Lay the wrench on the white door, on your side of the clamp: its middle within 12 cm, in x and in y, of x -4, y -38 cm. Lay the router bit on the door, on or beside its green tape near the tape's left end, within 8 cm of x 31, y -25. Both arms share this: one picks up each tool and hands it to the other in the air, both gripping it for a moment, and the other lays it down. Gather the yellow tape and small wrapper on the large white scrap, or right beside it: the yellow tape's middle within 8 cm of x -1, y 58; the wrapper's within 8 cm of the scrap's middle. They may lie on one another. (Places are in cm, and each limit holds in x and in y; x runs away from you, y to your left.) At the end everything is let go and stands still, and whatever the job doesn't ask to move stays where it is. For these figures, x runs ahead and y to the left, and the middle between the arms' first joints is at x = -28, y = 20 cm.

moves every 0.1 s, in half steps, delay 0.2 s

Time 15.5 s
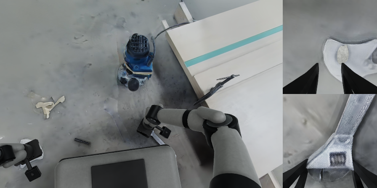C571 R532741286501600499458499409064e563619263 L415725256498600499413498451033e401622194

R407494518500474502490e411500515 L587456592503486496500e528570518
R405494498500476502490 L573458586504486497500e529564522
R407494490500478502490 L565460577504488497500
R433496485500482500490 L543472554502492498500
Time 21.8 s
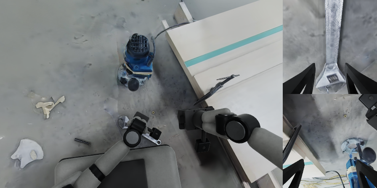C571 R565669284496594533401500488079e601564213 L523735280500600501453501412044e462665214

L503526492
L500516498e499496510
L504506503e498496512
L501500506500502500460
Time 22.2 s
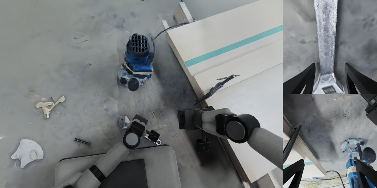C571 R565669284496594533401500488079e601564213 L522741278500600500452500412044e462665214

L499500504500502500460
L502500500500500500469
L502500500500500500480
L502500500500500500480
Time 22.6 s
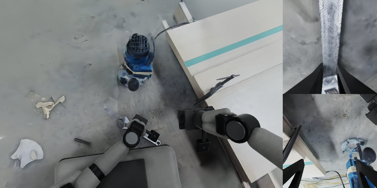C571 R565669284496594533401500488079e601564213 L522741279500600500451500413020e462665215

L502500498500500500480
R492502501495502505500 L501498504
R486502500489506509500 L499496510
R471504502476514517492 L498494514
R463506507467518524492 L498490516
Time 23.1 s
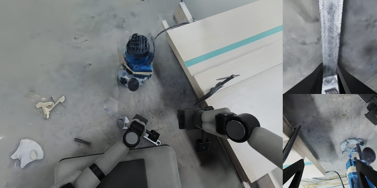C571 R563668283494595530401497489079e601564216 L522741279500600500451500413020e462665215

R450508512459522533492 L498480514
R440510508454526540500 L498472514
R436510510456526545494 L495448520503500494490
R434510510458526547495 L493432525503500490490
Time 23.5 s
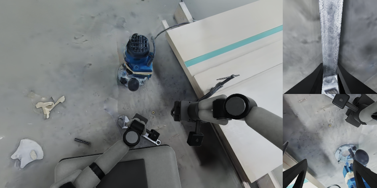C571 R554669285476597506403475508067e599567226 L522740280499600500451499413020e461664216

R436510510459528549493e499558556 L481412540509500479490
R436510512461528551500e501564551 L471402549512500469490e429484501
R438514508464528556494 L452400556516498456490e411482486
R441516506466528556500 L444404555521500446490
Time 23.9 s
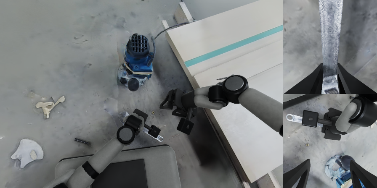C571 R541668289444582489421450535058e598576238 L521724285515599502452509413020e453663214

R436508512472528559494 L443410537522500440490
R433504516476528559500 L450418516520502436490
R434506512480528558500 L453422504519502434490
R434508510483526556500 L451418508521500434490
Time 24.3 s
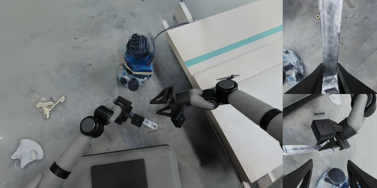C571 R529669291414550489454433558050e597590245 L511705294554583516463540416020e438660208

R428506509488520547500 L452414510523500434490
R423508506491516535500e496578501 L454412510523500432490e493502477
R423504502495510520500e501560496 L456424510518500440490e505506491
R429506489494506511500 L462432509515498446490
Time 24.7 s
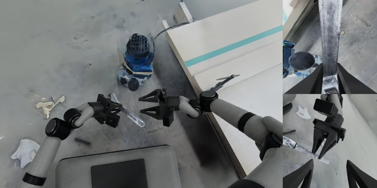C571 R516670294402519500486428568050e595604248 L500689296585547524487563424020e431659201

R451508492 L479442509513500459490
R464502499 L482452512512498471490
R480498499 L491468511510498487490
R492500499e503510494 L494474511507498493490
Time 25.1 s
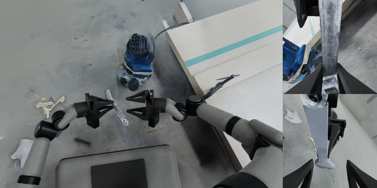C571 R505671292401516502490429570050e595611248 L495682296594520526506568427020e432660200

Re505508495 L497480508506500497490
L499480508506500497490
R502502502 L499480506506500497490
L499480506
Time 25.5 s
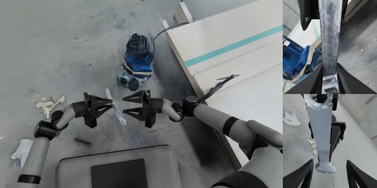C571 R504671292401514502491429570050e595612248 L495681296595518527507569428020e432660201

L499484506
L499488504
L500492502
L500496502
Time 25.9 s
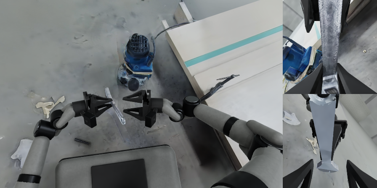C571 R504671292401514503491429570050e595612248 L495679297595516527508570429020e432660201

hold
hold
hold
hold
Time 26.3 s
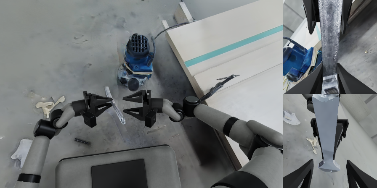C571 R504671292401514503492429570050e595612248 L495678297595516527508571430020e432660201

R490502499
R480506497
R462508495
R447510491
R453508490e492534499
R467506494e497530496
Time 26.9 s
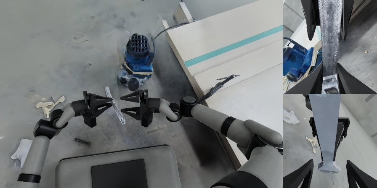C571 R499672293401515504492429570050e594614249 L495678297595516527508571430020e432660201

R484506496500498500460
R496504497502498498460
R500504500502498498465
R500504500502498498479
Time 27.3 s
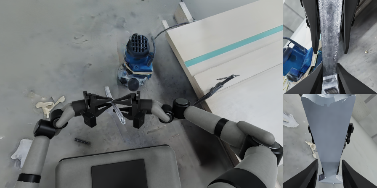C571 R494673292401514503492430571022e593617249 L495678297595516527508571430020e432660202

R500504500502498498479
R498502500502498498479
hold
hold
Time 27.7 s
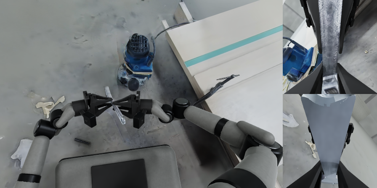C571 R494673292401514503492430571022e593617249 L495678297595516527508571430020e432660202

hold
hold
hold
L500500498498500502522
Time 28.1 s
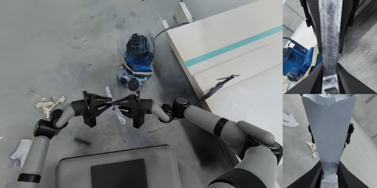C571 R494673292401514503492429570022e593617249 L495678297595516527508571430020e432660202

L500500498498500502522
L500500498500500500520
R501496504 L498508498
R501496504 L498510498
R500496500 L498508498
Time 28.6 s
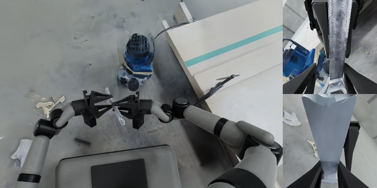C571 R494674291401516501489429570022e593618249 L495677297595515527509571431040e432660201

R500494500 L498506500
R502496502 L494502497
R502498502 L488502496
R510498499498502500490 L474500495
R517496496499502496490 L463498489
R540494487502506482490 L450502483
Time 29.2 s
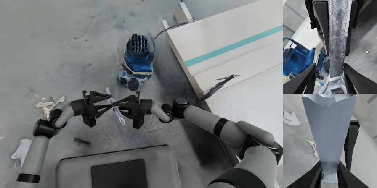C571 R495674291401516502490429570022e594616248 L493676297595515528509571431041e431659201

R559488481506508471490 L442506480497502504500
R586480477508512455490e560388443 L435516475494500511500
R602482473510514441490e556370425 L433522471494500517500
R614484460509516433490 L442536464489500523500
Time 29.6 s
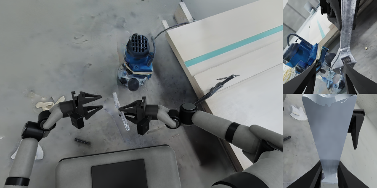C571 R505674286406534507481432571022e600604241 L481676296594517530509571430041e425655198

R618488459509516431490 L450544463486500528500
R623488466509516431490 L461558459481498536500
R627490470509516431490 L467568455478498542500e484484456
R635500469507516430490 L476574451476498543500e488486456
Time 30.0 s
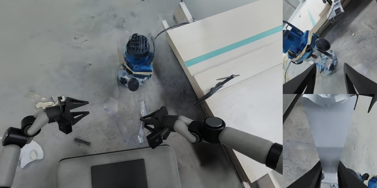C571 R527674275433572516458445572022e606581224 L470683290589536529498566425041e419650192

R641506468505516432490 L478576451476498543500
R647512469505518434490 L476574451474498545500
R649512471505518434490 L472572454474498545500
R646512481502516440490 L474570452474498543496
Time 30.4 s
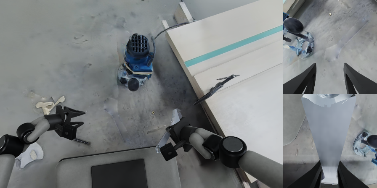C571 R555676267475594523445467576022e605568208 L465697282572565524483550415041e416647185

R644512491501514448490 L474570452474496543500
R648512513503510460490 L476570452472498543500
R655518520500510468490 L480568451472498541500
R659518535501508474490 L481566457475498537500
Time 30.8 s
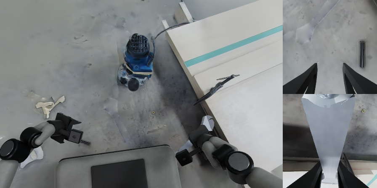C571 R580680264509597524442486581022e604565202 L459711274548587513473528408038e414645183

R646518541500504482490 L480560469479498534500
R639520546500502486490 L485558476482498526500
R639520544500504486490 L486554482486496518500
R642520543502504486490 L491546489491498511500
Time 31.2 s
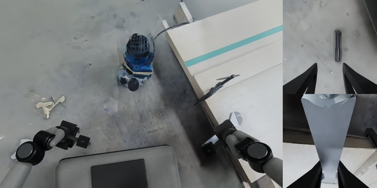C571 R611684271524595522444495582022e605567206 L455724266526597499470507405038e415646184

R642520543502504486490 L497538494495498507500
R626530537500504488490 L500526498
R611540533499504490490 L504518499
R578548524501502494490 L502510500
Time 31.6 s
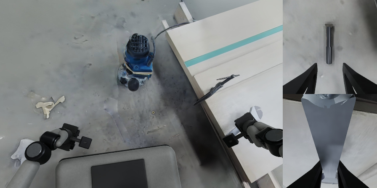C571 R638689279532592522446499584022e607574216 L454732264520598495472501404038e418649185

R554550515 L504504501
R529542506 L504502501
R524528505
R519506507 L504502499
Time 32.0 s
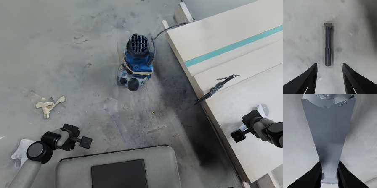C571 R648700282532592521445500584022e608583225 L453733265520598495472500404038e419650186

R517492508503502494490 L504500499
R516490504
R516490504
R513490506
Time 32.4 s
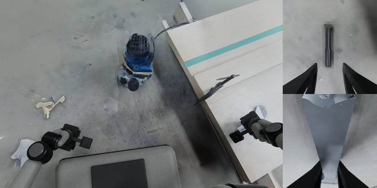C571 R648702282532592521446500584022e608586227 L454733265520598494472500404038e419650186

R514490504
R510492503
R508492503
R506494503
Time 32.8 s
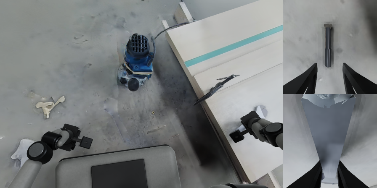C571 R649702282533592521446500584022e608585226 L454733265520598494472500404038e419650186

R504494503
R501496504
R502498502
hold
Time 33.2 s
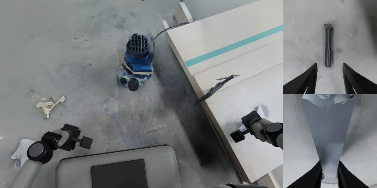C571 R650701282534591521446500584022e608585226 L454733265520598494472500404038e419650186

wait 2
R500504500 L500508500
R500508500 L502514502
R498514500 L503524504500502500500
R500520498 L505530507
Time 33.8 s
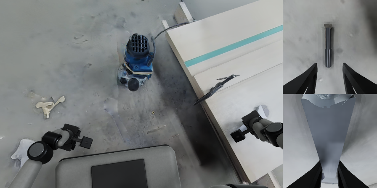C571 R650701283534591522446500584022e608586227 L454734264519598494472500404038e419650186

R501520494 L503528504
R501514494 L501522504
R501508496500500502514 L502514502
R499508496500500502511 L502508502
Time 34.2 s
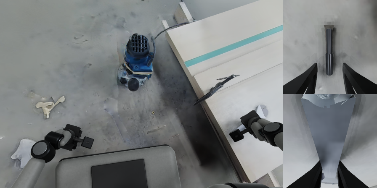C571 R650703283535591522447501585022e608587227 L454740265519598494471500404038e421652188

R499506494498498502522 L502502502500502498462
R495506489496498501513 L502502500500502500462
R495488491498500502507 L502500500500500500477
R495472493 L502502498500500500491
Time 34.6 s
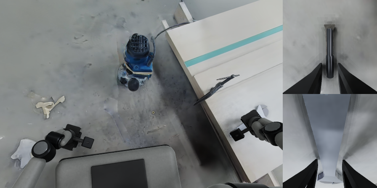C571 R651703284535591522447500585043e608586227 L454740266519598494471500404009e422653188

R479454491502496500500 L500502498500500498490
R457450488502492502500 L502500500500500498490
R424452480504484503500 L500492500
R408450478508482503500 L498486500
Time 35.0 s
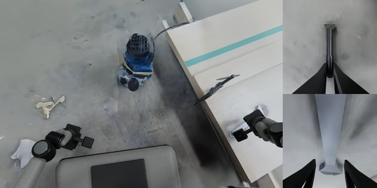C571 R647695282534591524445498583043e608580222 L454740266519598494470500404010e422653188

R381462468509478505500 L502468500
R371466469511474506500 L501454504502502500490
R363468470511472508500 L508436513504508501490
R364466474513474508500 L518426514506514499490
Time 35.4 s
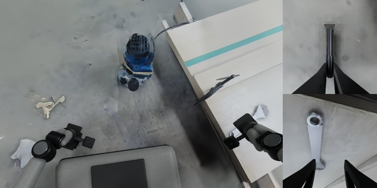C571 R625687277527590535432492573043e606570211 L456735267521598496469503405010e421651188

R365470486513468510500 L537418529513522496490
R362476494511464511500 L547414542519530494490
R359480514510456513500 L564414553521538491490
R354482523508452517500 L578418553522544487490
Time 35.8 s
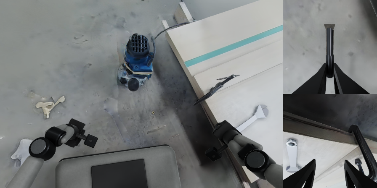C571 R598681274513588546419482556043e605566204 L463720272523597501457511411010e418649190

R351486529506448519500 L583422559522544483490
R342486534505444521500 L584422565523544481490
R344486538505442521496 L582424567523544481490
R346486534501444522500 L586422566521546479490
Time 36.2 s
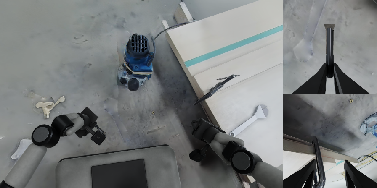C571 R571678280486585551408470525043e605569208 L480705282535594506433529431010e419649201

R347488530499446522500 L586422566517544476490
R349488529499446520500 L584422565516542474490
R362498520498456516500 L573430558515536478490
R367504513496464514500 L564440549513532481490
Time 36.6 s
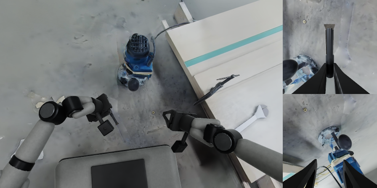C571 R540675287456580541411456490039e606576222 L496692293550586502422547459010e425648217

R387512501495476507500 L546456532506522485490
R408518494495486505500e489556551 L533468523504514488490
R437518490496494501500e494544531 L517482510503508494490
R460518485 L508492503
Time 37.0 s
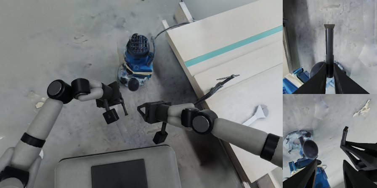C571 R518674292444576533417451474039e604585234 L505684301558581498421556474010e430646229

R476510483 L504494499
R485506488 L502496498
R493506489 L502496498
R495506489
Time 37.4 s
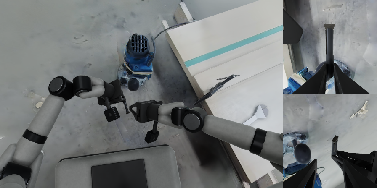C571 R515676291445577532417451474039e603589238 L506683301558581498421556475010e431645231

R495506489
R495506489
R495504491
R497502494
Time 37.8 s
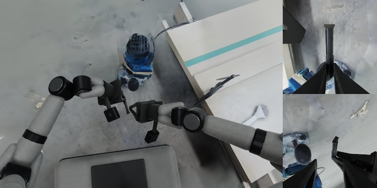C571 R514676291445577532417451474039e603589238 L506683301559581497421557475010e431645231

R499500496
hold
hold
hold
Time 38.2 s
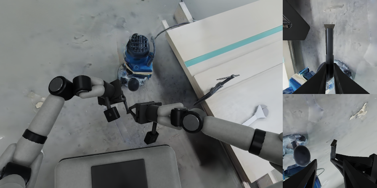C571 R514676290445577531417451474039e603590238 L506683301559581497421557476010e431645231

R492506503
R485512504
R473524509
R466532516
R476530517
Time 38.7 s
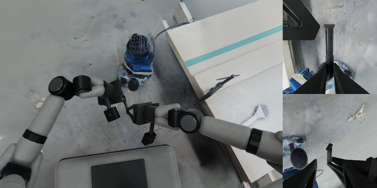C571 R510678289444577530418450474039e602592240 L506683301559581497421557476010e431645231

R482518516
R494508513502500500461
R502504512502502500461
R499496508504500501476
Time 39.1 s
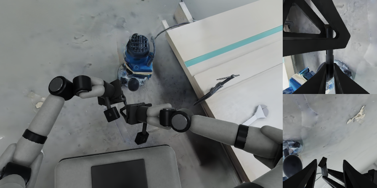C571 R506683291444578529417450475024e600597243 L506683301559581497421557476010e431645231

R501496508504500501487
R499494508504500503487
R499494508502502502487
R501496508
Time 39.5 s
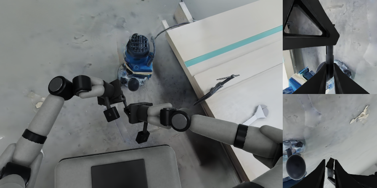C571 R507684291445578530417451475014e600597244 L506683301559581497421557476010e431645231

R501496508
R501496508
R501496508
R499496508
R499496508
R499496508
R499494508
R499494506 L502500500500500500523
R499494508 L502500500500500500523
R501498506 L500500500500500500519
R501504494
R499502492
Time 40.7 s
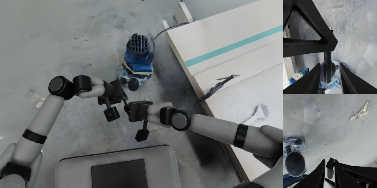C571 R507683293445577532417451475014e600597244 L506683301559581497421557476031e431645231

R499502496
R500502498
L492494501
L486486502
R504500497 L462476501
R510500497 L437468500
